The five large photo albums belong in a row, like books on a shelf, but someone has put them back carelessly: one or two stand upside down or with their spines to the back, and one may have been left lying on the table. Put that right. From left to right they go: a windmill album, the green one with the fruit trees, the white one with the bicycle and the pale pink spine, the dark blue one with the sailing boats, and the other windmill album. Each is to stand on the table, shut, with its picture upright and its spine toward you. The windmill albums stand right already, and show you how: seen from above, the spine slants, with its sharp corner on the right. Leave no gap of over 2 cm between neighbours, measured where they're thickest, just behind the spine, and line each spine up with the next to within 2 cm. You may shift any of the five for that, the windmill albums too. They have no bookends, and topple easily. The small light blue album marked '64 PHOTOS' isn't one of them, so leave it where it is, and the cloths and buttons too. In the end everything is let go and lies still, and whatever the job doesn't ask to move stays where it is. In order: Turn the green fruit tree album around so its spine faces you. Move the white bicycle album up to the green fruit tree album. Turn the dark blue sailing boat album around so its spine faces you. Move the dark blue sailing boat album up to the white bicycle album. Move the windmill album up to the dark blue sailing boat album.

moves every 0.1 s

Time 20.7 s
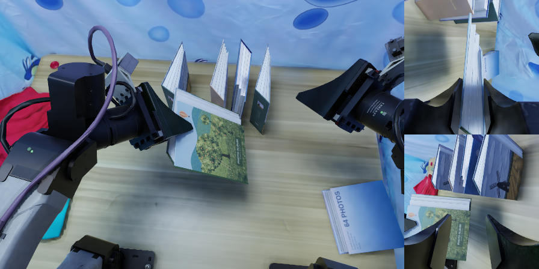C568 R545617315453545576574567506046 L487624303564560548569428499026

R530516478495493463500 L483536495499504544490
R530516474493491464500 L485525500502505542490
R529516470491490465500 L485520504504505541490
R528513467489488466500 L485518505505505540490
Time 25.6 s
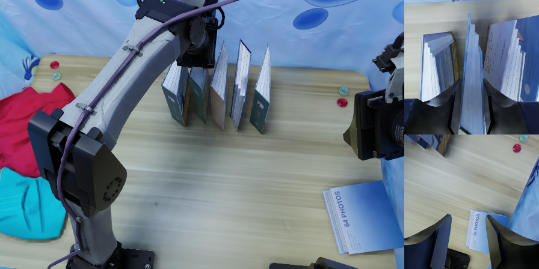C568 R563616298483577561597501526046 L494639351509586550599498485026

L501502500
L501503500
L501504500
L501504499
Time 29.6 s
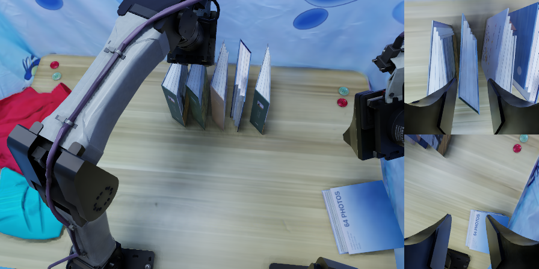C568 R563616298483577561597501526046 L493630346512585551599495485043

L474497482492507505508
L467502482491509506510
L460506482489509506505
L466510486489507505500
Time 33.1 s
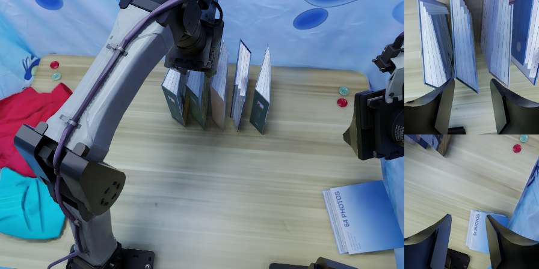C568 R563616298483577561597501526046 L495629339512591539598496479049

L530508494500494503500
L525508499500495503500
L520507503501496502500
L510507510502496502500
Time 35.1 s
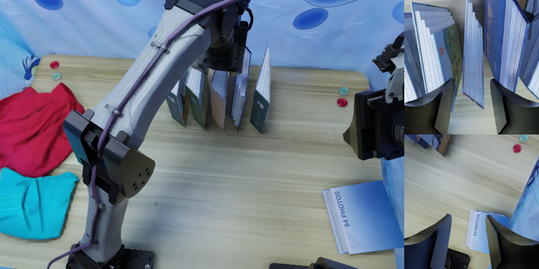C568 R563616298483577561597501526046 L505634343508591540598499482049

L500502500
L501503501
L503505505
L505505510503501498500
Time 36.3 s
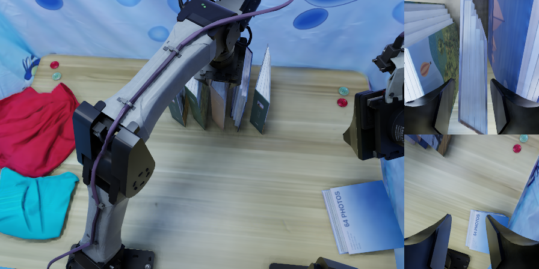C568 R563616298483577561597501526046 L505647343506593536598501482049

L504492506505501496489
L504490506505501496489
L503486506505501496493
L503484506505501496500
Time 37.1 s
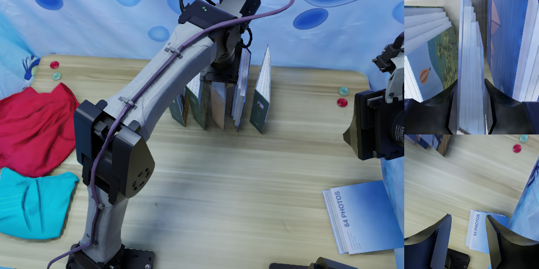C568 R563616298483577561597501526046 L506648344506593537598500482029

L501487503503501497471
L501487503503501498471
L501488502503501498471
L502490502502501498490
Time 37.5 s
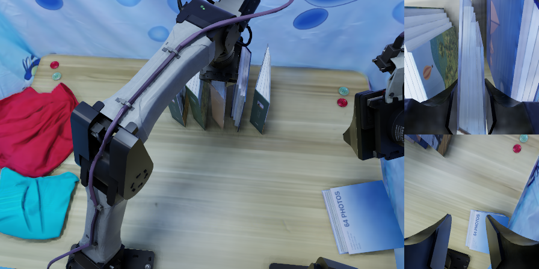C568 R563616298483577561597501526046 L506646344507592538598500481029

L502494503
L502497503
L501499502
hold
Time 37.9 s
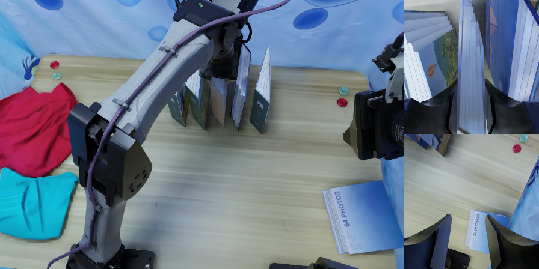C568 R563616298483577561597501526046 L506645345508591540598499481029

hold
L501502500
L501502499
L501503499
L501503499
L501503499
L500503499
L500503499
L500503499
L500503499
L500503499
L500503499
L500503499
L500502499
L500502499
L500502499
L500502500
L500502500
L500502499
L500502499
L500500500
L500498500
L498494500
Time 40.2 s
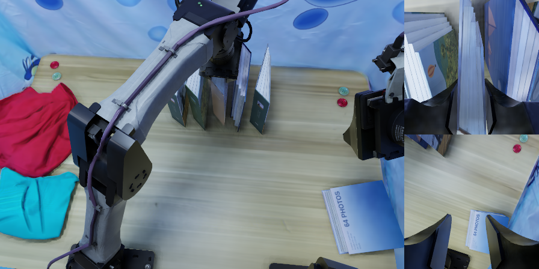C568 R563616298483577561597501526046 L506644345509591541598499481029

L496492499
L493495498
L491499498498499502490
L491501498498499502490
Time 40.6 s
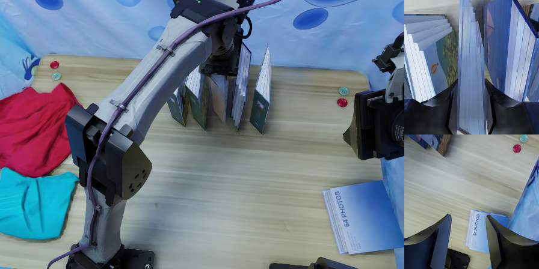C568 R563616298483577561597501526046 L506642345510591541598498481029

L492500498
L494500498
L494500498
L494500497
L494500497
L495500498
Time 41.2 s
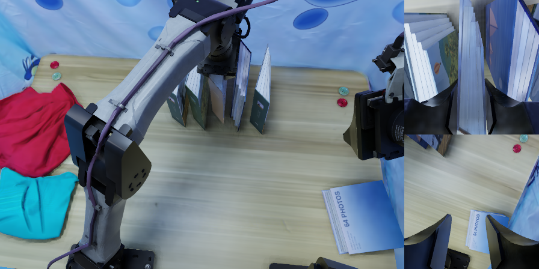C568 R563616298483577561597501526046 L505642345509591540598499482029

L496500498
L498499499
hold
hold
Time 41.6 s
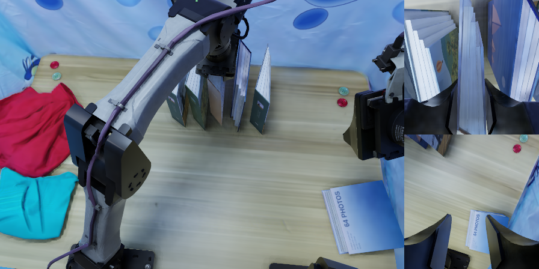C568 R563616298483577561597501526046 L504642345508592539598499482029

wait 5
L501501500
L501503500
L500506499500500501490
L500509499
L501512498
L501513498500500502490
L502511500
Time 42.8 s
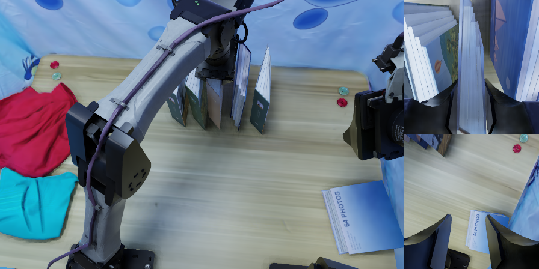C568 R563616298483577561597501526046 L504645344507593537598500482029

L503509501502499501490
L502511501
L502510501
L502510502503499502490
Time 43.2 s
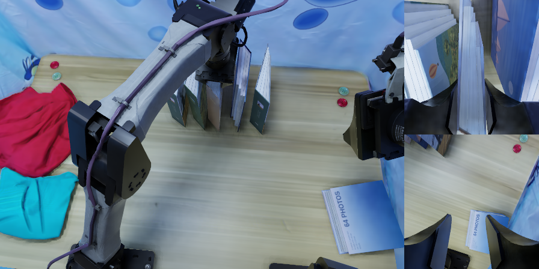C568 R563616298483577561597501526046 L503648343506593536598501482029

L502508502503499502490
L502505502503499501490
L502505502503499501490
L502505501503499501490
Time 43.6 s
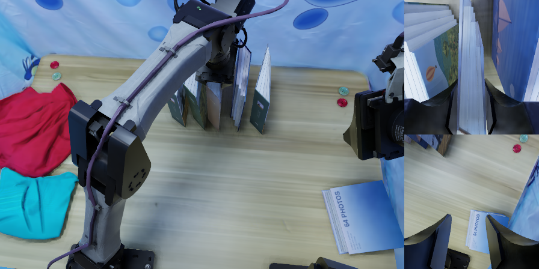C568 R563616298483577561597501526046 L503648344505593536598501482029

L502504501503499501490
L502504501503499501514
L502504501503499501510
L502504501502499501508
L501502500
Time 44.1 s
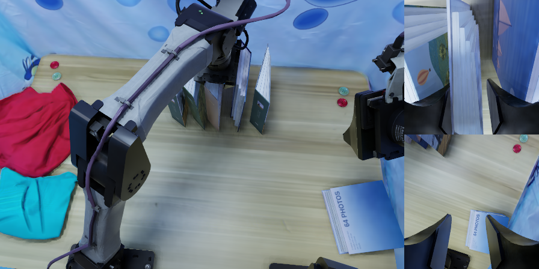C568 R563616298483577561597501526046 L504649344504592539598503482039

hold
L501500498
L500498497
L500496497
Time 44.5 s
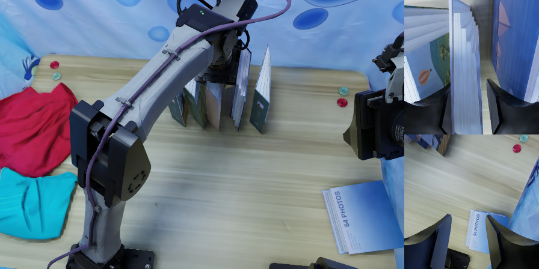C568 R563616298483577561597501526046 L504649344504592539598503483039

L498491495498500501500
L496487492497500502500
L496480491497500502500
L496478490496500502500
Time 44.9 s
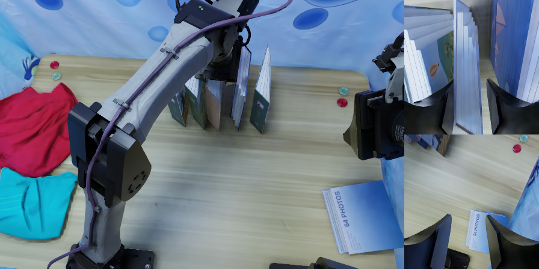C568 R563616298483577561597501526046 L504645344505591541599502483039

L495479489495500502500
L494483489495500503500
L493487485493500504500
L493490483492500505500
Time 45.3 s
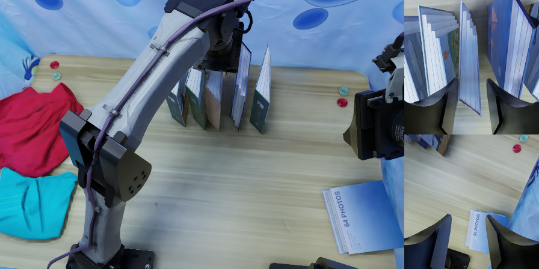C568 R563616298483577561597501526046 L504634344507590543599501483039

L494490481493500504500
L494493480493500505500
L497499485494500505500
L501496492498499503500
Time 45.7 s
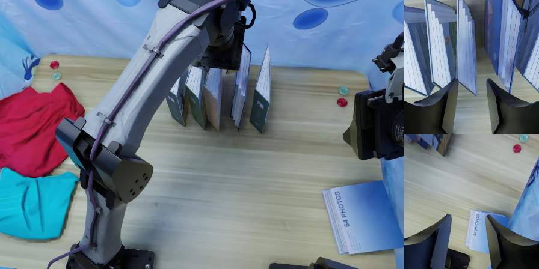C568 R563616298483577561597501526046 L505627340507589544599500483039

L511501500503498501509
L518509505505497501509
L527512507508498500509
L532510510511498499500
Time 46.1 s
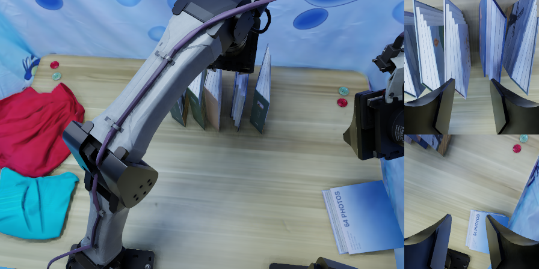C568 R563616298483577561597501526046 L511628340506587549599502484049

L528511512510499499500
L522509514508499499500
L512510518505499499500
L505514520
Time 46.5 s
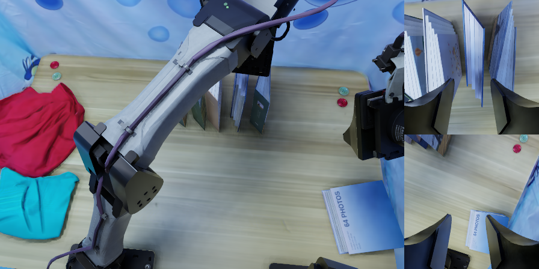C568 R563616298483577561597501526046 L518629341509582556599501483050

L503517518
L502520516
L502520514498500503500
L501520513498500503500
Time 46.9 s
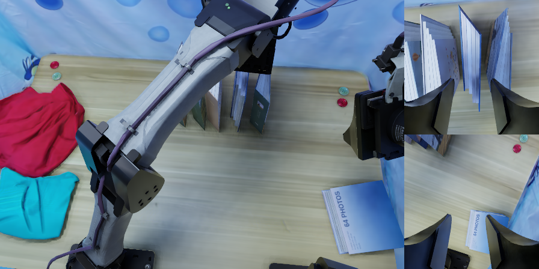C568 R563616298483577561597501526046 L519629343509582557599500483050

L500518512498500503500
L498516510498500503500
L498515510498499503500
L498515510498499503500
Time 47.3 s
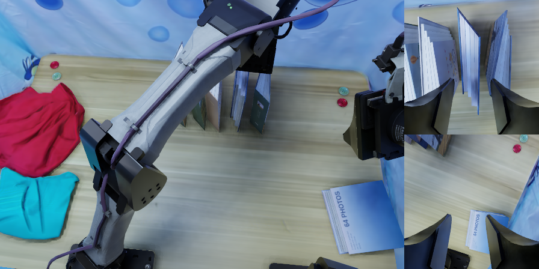C568 R563616298483577561597501526046 L520630344509582557599500483050

L497514508498500503500
L496510504498500503500
L497503501
hold
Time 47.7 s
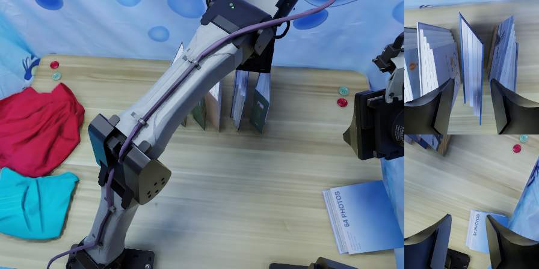C568 R563616298483577561597501526046 L519633346507582556599502484050

L499500498
L499501498
L499501498
L499501497
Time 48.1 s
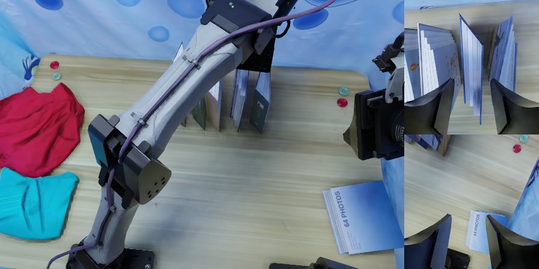C568 R563616298483577561597501526046 L519633346508582556599502484050

L499502498
L499502498
L500502498
L500502499
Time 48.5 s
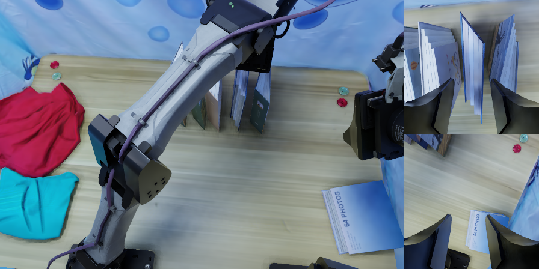C568 R563616298483577561597501526046 L519633346507583556599503484050

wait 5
L500503500
L500505500
L502509503500500499500
L504509506502499498500
L505507509503499496500
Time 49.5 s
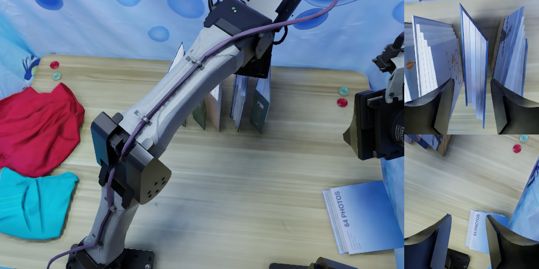C568 R563616298483577561597501526046 L518638345505585553599505484050

L506504511504499496500
L506502511505499495500
L505501511505499495500
L502504508504499496496
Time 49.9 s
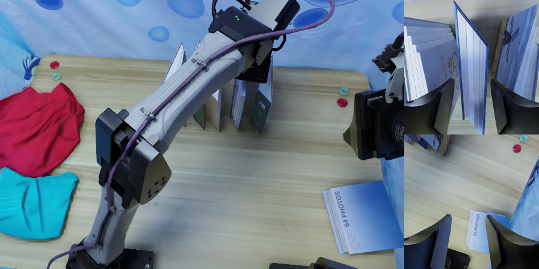C568 R563616298483577561597501526046 L518644345504585552598506484050

L501501507504499496500
L501496507505499495500
L502490508506500494500
L504483508506500494492
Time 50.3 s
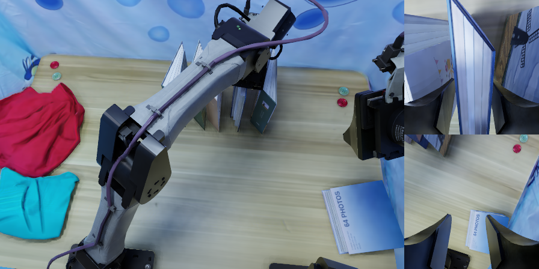C568 R563616298483577561597501526046 L517651345502586550598508484045

L506477508507500493492
L506474508507500493500
L506475508507500493500
L505475507507500494500
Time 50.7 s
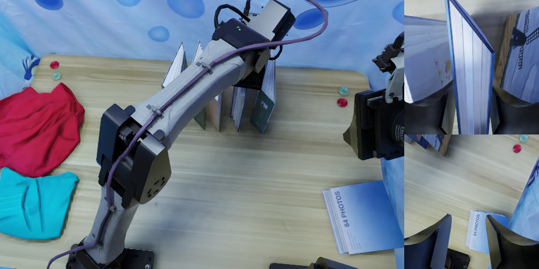C568 R563616298483577561597501526046 L518651345502586550598507484039

L505475507507500494500
L505475507506500494461
L505475507506500494461
L504476506506500495474
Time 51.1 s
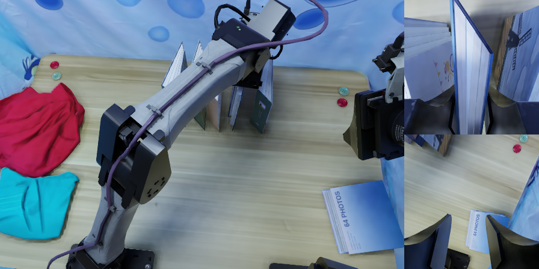C568 R563616298483577561597501526046 L518651346503586551598507484025

L503477505506500495475
L503477505505500495475
L503480505505500495476
L503488504503500497490
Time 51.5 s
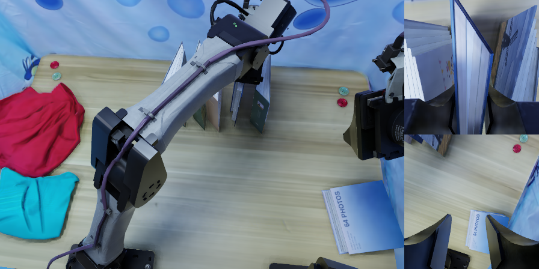C568 R563616298483577561597501526046 L518645346506584554599504484025

L502496504
L502502502
L501504501
L501506500
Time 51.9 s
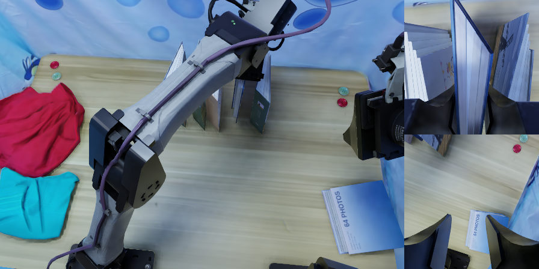C568 R563616298483577561597501526046 L519643347507583556599503484025

L501506500
L501506500
L501506500
L501506500
L500506500
L500506500
L500507499
L500507499
L500507499
L500506499
L500506499
L500504499
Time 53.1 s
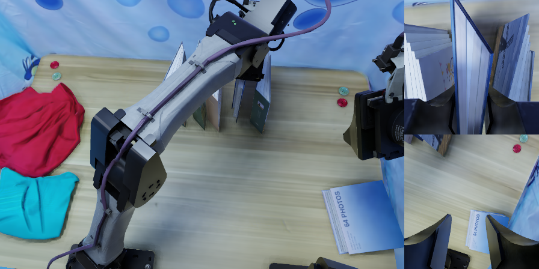C568 R563616298483577561597501526046 L519644347507583556599503484025

L500502499
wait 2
L498499498
L495497497499500501490
L493489497
L491482497
L491477493501499500490
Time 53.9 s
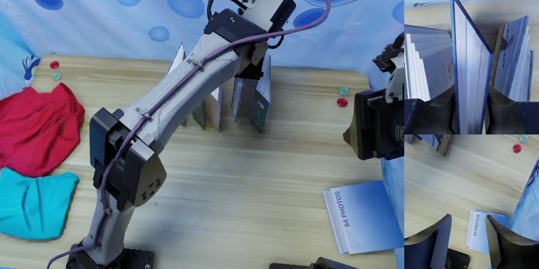C568 R563616298483577561597501526046 L519642348507583556599502484025

L492477489501499499490
L491483476501499499490
L490482465
L490479453502498498490
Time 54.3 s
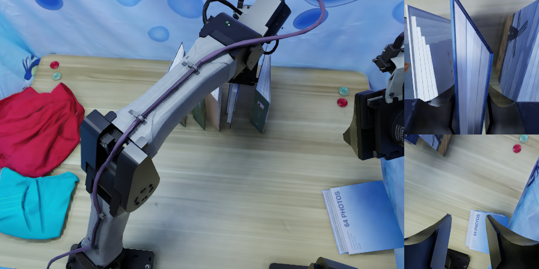C568 R563616298483577561597501526046 L515644342504585552599505484025

L495472450505497496490
L497472446507497495490
L495475446507496496490
L492480447506495497490
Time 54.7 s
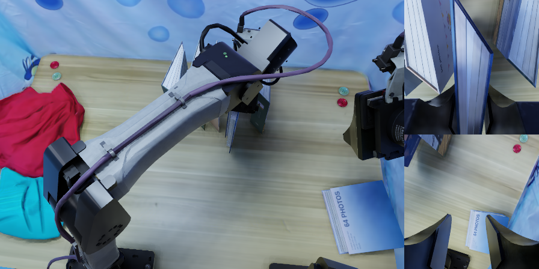C568 R563616298483577561597501526046 L514641324506585552598503482025

L490483448506495498490
L491485449505498498490
L492486450505501498490
L496486460505510498490
